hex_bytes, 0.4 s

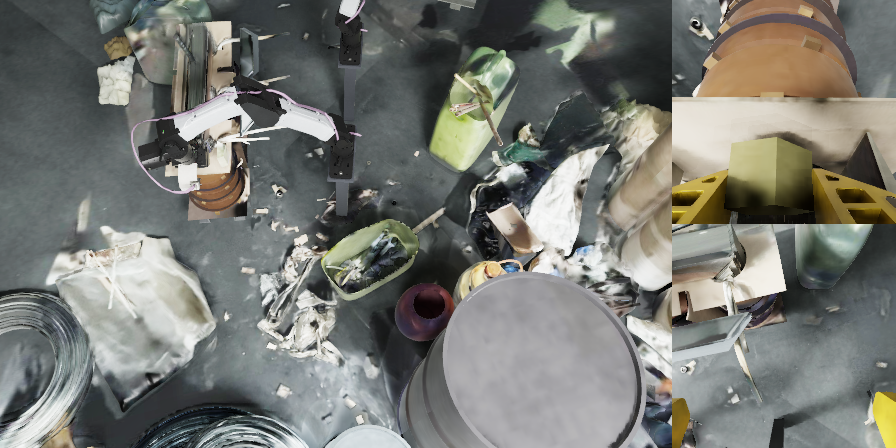R -224 1041 1457, -50 87 3, 9 1 100, 94. L -427 1306 873, -2 91 41, -100 0 -7, 40. Camera 1759, 0 89 45, 100 0 0

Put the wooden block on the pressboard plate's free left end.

80080080080080080000081B8008347F780280472E
